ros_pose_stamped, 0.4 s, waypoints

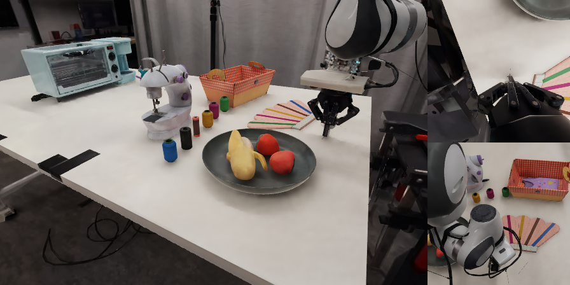R 343 -150 13, 1 0 -100, 95 -31 1, 1. Camera 390 518 320, 36 -80 -49, -92 -39 -3
pose: {position: {x: 0.3430, y: -0.1499, z: 0.0133}, orientation: {x: 0.811, y: 0.585, z: 0.002, w: 0.003}}
gripper: {position: 0.0007}

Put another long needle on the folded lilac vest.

pose: {position: {x: 0.3515, y: -0.1557, z: 0.0785}, orientation: {x: 0.812, y: 0.583, z: 0.001, w: -0.002}}
gripper: {position: 0.0000}
